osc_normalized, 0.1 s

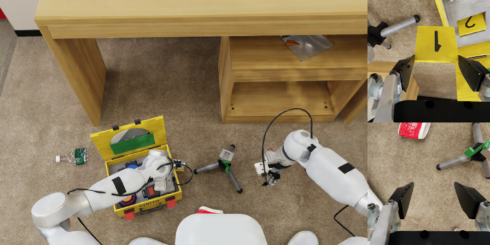R 416 -243 289, -6 26 -96, 97 24 1, 61. L 502 107 247, 43 -18 -88, 16 98 -12, 66. Camera -8 50 1581, 47 1 -88, 0 -100 -1

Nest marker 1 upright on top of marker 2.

[0.000, 0.000, 0.000, 0.000, 0.000, 0.000, -0.23, 0.055, 0.127, -0.051, 0.043, 0.060, 0.166, 0.12]
